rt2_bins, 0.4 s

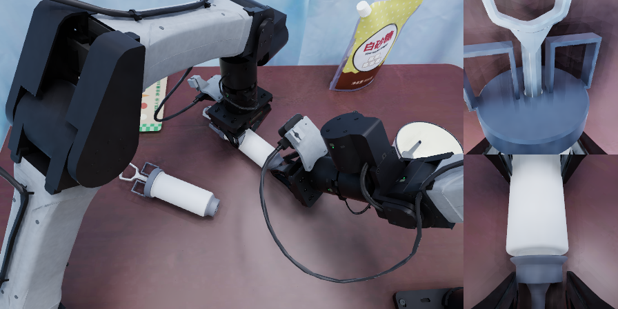R 255 -65 26, 53 51 -68, 69 -72 -1, 35. L 325 6 31, -10 -8 -99, 69 -72 -1, 43. Camera -11 56 535, 50 -5 -86, -6 -100 2

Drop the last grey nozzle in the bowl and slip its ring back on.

0 128 128 129 128 129 128 188 128 128 130 129 128 128 170
